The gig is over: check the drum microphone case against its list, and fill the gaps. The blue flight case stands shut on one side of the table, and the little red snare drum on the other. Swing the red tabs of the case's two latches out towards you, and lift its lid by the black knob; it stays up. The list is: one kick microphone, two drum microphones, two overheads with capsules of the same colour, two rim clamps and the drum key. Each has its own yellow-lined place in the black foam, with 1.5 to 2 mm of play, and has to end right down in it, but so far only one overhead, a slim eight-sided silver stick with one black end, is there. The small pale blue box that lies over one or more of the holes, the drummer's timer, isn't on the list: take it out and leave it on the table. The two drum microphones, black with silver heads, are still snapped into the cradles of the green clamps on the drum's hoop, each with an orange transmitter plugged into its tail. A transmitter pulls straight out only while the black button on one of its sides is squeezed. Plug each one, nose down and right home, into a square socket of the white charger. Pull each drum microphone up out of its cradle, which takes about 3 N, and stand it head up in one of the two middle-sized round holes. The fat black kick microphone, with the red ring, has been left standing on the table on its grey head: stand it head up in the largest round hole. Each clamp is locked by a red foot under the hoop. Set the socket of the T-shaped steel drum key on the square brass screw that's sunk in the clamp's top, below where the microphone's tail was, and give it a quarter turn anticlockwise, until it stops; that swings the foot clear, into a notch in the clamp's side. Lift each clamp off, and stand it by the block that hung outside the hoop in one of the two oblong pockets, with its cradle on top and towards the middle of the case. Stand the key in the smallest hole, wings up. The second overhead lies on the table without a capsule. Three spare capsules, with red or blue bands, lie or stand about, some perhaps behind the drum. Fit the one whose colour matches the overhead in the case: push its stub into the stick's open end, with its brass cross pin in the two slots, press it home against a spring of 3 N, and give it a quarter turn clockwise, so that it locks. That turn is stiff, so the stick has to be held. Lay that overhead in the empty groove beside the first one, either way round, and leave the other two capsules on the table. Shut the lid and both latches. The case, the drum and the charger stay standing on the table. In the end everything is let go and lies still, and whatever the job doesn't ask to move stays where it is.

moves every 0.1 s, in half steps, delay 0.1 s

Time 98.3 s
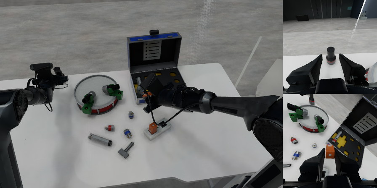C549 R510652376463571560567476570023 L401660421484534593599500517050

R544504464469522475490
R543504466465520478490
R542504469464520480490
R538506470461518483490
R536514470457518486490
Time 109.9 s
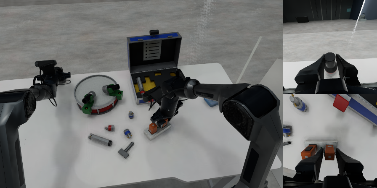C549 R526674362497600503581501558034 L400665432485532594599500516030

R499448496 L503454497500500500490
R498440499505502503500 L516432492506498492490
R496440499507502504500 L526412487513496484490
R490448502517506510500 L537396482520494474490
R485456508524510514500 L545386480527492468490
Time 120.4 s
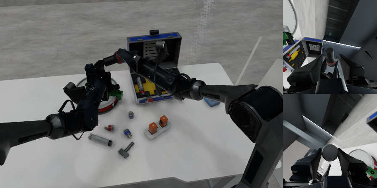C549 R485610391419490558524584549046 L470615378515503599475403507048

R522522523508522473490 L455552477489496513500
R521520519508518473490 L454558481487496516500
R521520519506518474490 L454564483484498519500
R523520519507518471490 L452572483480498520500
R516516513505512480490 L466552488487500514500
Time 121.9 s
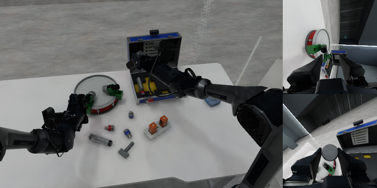C549 R500621402442519580576548544046 L446649369505536593504407535048

R545526538500510451490 L488524493493500506500
R547532539495506450490 L495518495
R547538539493504448490 L495516495
R550546541491500449490 L495514495
R549548539489496449490 L495514495
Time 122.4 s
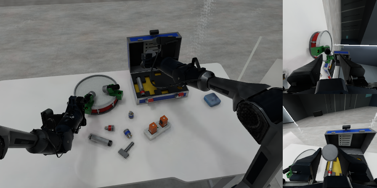C549 R510626410456536582590520540046 L445651368504538593506407537048

R552550540485490450490 L497512495
R552548542485484450490 L499508496
R554550542484476455490
R554550542484472461490
R552550540485464465490
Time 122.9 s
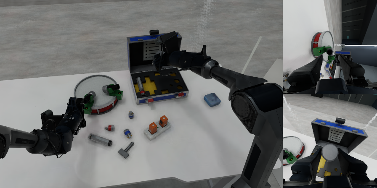C549 R523635419464555575588493548046 L444653368504539592507408539048

R552550540486460470490
R549548539492454475490
R544544534494454483490
R526532520496464491490
R518530514499468494490
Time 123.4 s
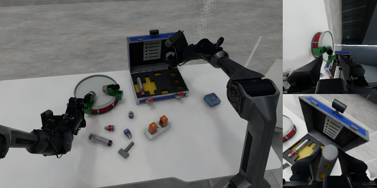C549 R535643429457566561570481569046 L444653368504539592507408539048

R514526513501470498490
R509526510501470498490
R505528505500478500490
R502526501498486500490
R495524497499490502490
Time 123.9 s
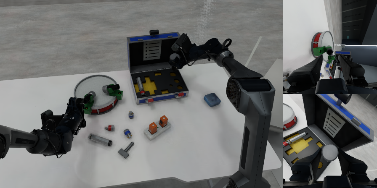C549 R540648432449566555557478579046 L444653368504539592507408539048

R493520496497490503490
R493518496497492503490
R493520496497494503490
R492522494497496503490
R492518494497496503490
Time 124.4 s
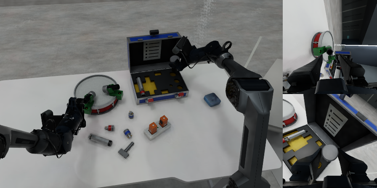C549 R540652433447565554554477581046 L444653368504539592507408539048

R492516494495498503490
R493512496495498503490
R495510495495498503490
R495508495495498503490
R493506496
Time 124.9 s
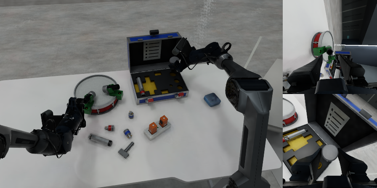C549 R540653433447566554554477581046 L444653368504539592507408539048

R493504496
R493502496
R495498497
R498498499
hold
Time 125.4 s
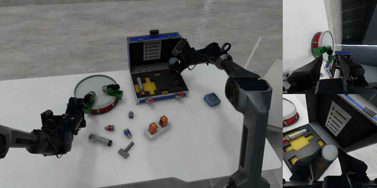C549 R540654432446566552553479582046 L444653368504539592507408539048

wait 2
R500504500
R500506500
R502512500
R504518499
R504520499
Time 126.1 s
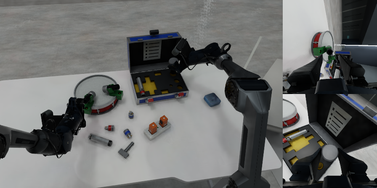C549 R539654432445565552553480582046 L444653368504539592507408539048

R506520500
R504516499
R502512500
R499510496
R497506495
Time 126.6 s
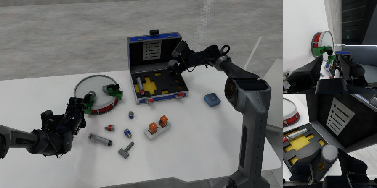C549 R539657432445566551553481582046 L444653368504539592507408539048

R495504495
R494502493
R494500493
R496500493
R494500493
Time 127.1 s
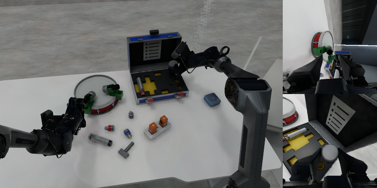C549 R539658432446566552555480581046 L444653368504539592507408539048

R495502495
R499504494
R501506496
R501506496
R501508498
R499508496
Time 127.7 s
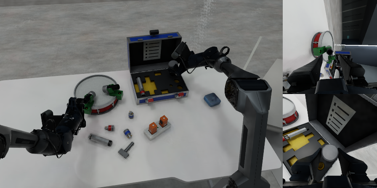C549 R539658432445565552554480582046 L444653368504539592507408539048

R499508496
R499508496
R499508496
R499508496
R499508496
R499506496
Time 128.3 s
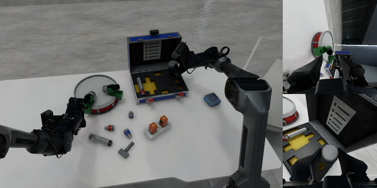C549 R539658432445565552554479582046 L444653368504539592507408539048

R499504496
R500504498
R500502498
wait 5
R502502500498504500490
R502502501497506503490
R505502505494512508490
R506502507490518511490
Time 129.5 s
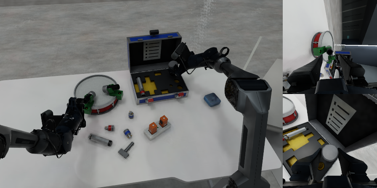C549 R539658432446565553555480581046 L444653368504539592507408539048

R504504507488520511490
R502504508487522514490
R506506509489520513490
R513506509489520513490
R513508509488520511490
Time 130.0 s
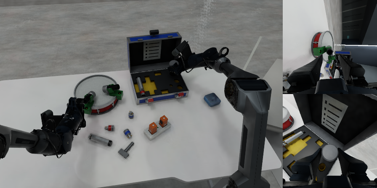C549 R541658433448565556567490574046 L444653368504539592507408539048

R508508508488518511490
R506508507492514508490
R505510505493510506490
R503518505497506503490
R503524503
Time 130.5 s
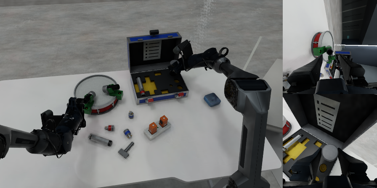C549 R541659434450565557573497568046 L444653368504539592507408539048

R503526503
R503526503
R500524502
R502524501
R500518502
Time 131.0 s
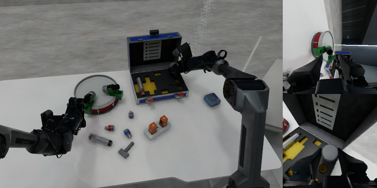C549 R541663434450565557574497567046 L444653368504539592507408539048

R500514502
R502512501
R502510501
R500508502
R500508502
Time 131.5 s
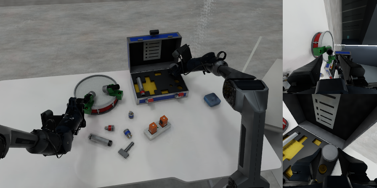C549 R541664434450565557574497567046 L444653368504539592507408539048

R502508501
R502506501
hold
hold
hold
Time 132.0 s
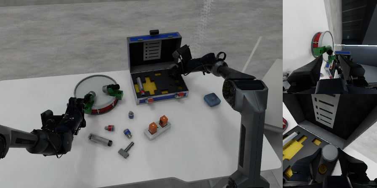C549 R542665434450565557574498567046 L444653368504539592507408539048

R500500502500498500514
R500500502500498500512
R500500502500500500510
R500496502
R499492502
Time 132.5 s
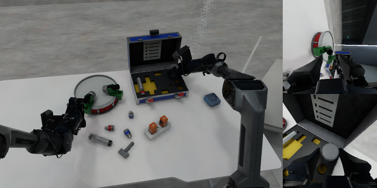C549 R542666434450566557574498567057 L444653368504539592507408539048

R499492502
R499492502
R498494500
R498496500
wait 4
L504504509498502500495
L508508516495502503495
L510512530495502503494
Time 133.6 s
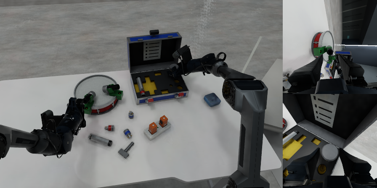C549 R542666434450565557574498567057 L444654368504540592508409540044

L509512537495500503500
L507512535
L505508526496500501500
L502508522
L501508520
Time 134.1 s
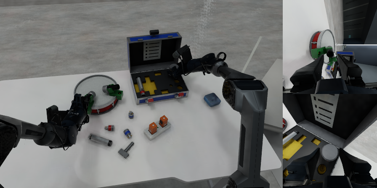C549 R542666434450565557574498567057 L446656373503542591510410542041

L501508520
L503506520
L504504517
L504502517
L504502517
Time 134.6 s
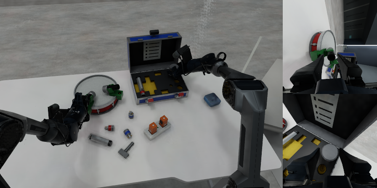C549 R542666434450565557574498567057 L445658376502543590510410542041

L503500514
L504498509
L503498505500500498460
L503498505500500498460
L505500505498500499475
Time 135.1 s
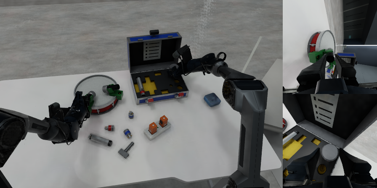C549 R542666434450565557574498567057 L445658378502542591510410542024

L504502501498500499477
L502502501498500499477
L502502501498500499477
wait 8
L503496503
L504492507
L505480513
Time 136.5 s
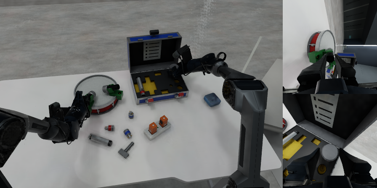C549 R542666434450565557574498567057 L446658378502543590509410542023

L506468517
L508458523
L509448527
L508436531508502500490
L509426535513502501490
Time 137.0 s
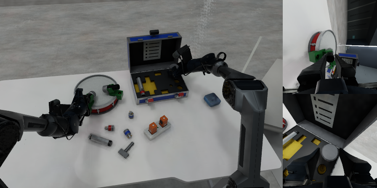C549 R542666434450565557574498567057 L446657379502549587509413549023

L509422537516500500490
L508418537520500499490
L507420535522500498490
L507424533524500498490
L504442524520498499490
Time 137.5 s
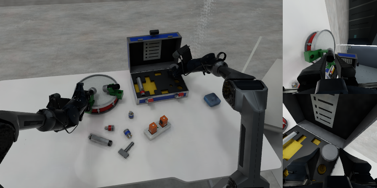C549 R542666434450565557574498567057 L447651382503549587510413548023

L499462513515498500490
L498466509512498499490
L498466509512498499490
L500470508510498499490
L500480506506500500490
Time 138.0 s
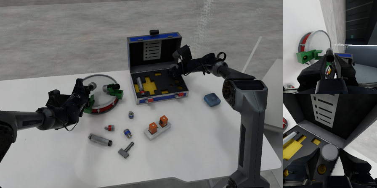C549 R542666434450565557574498567057 L447647384503545589510411545023

L500490502
hold
hold
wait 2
R505494495 L515492502506506500490
R508488492 L533484506511512501490
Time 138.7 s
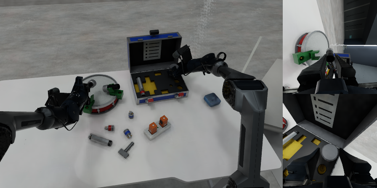C549 R542665435450565557574498567057 L447646384503543590510410543023

R514478482 L556470510521522501490
R522472474 L573464512525528502490
R521480476 L563470511521524501490
R514474474495502503500 L565474512521526501490
R507468469492504508500 L569474513523528502490
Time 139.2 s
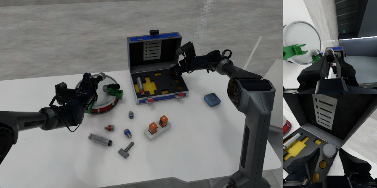C549 R544659432450564558575497567057 L457639386516530594516405528023

R503474472492504508500 L559480512521524501490
R489470472487508516500 L565474510523526500490
R476468469483510523500 L571470513525528502490
R474476472485510522500 L560478509519524501490
R468474471482510525500 L565474510521526501490
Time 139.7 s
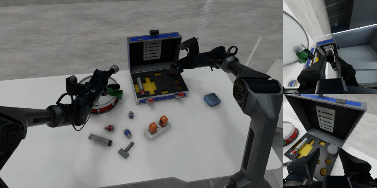C549 R543650427448563557578508562057 L470632389532515594521402508023

R459472469479512530500 L571472511523528502490
R464480474480510526500 L560478509519524501490
R461478471476512529500 L553482505516522500490
R457476468473514532500 L549488504515520500490
R451472463468516537500 L534496504508514500490
